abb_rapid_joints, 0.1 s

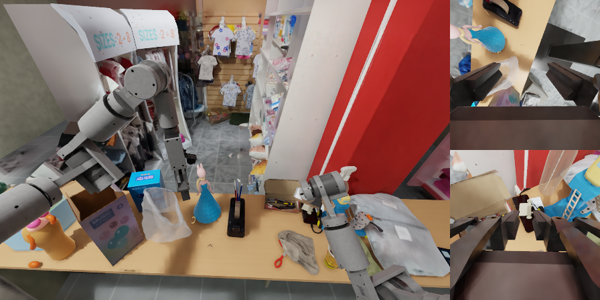R joints 122 -96 -87 -96 -32 101 40, 630 -380 143, 49 -41 -77, -58 -81 7, 23. L joints 6 87 -47 -82 -79 122 -17, 506 127 369, -7 -6 -100, -96 -27 9, 73. Torso joints 59. Base. Camera 101 1 814, 81 0 -58, 0 -100 0
T_ROB_R: MoveAbsJ [122.1,-96.0,-86.9,-96.0,-32.3,100.5,39.8], vmax, fine, tool0;
T_ROB_R: g_MoveTo 22.6;
T_ROB_L: MoveAbsJ [6.0,86.8,-46.8,-82.4,-79.2,122.3,-17.0], vmax, fine, tool0;
T_ROB_L: g_MoveTo 72.8;
Set_torso [59.1];
Set_base [0.0,0.0,0.0];

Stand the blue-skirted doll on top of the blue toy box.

T_ROB_R: MoveAbsJ [122.8,-96.0,-87.7,-96.8,-32.3,101.9,39.8], vmax, fine, tool0;
T_ROB_R: g_MoveTo 23.8;
T_ROB_L: g_MoveTo 73.6;
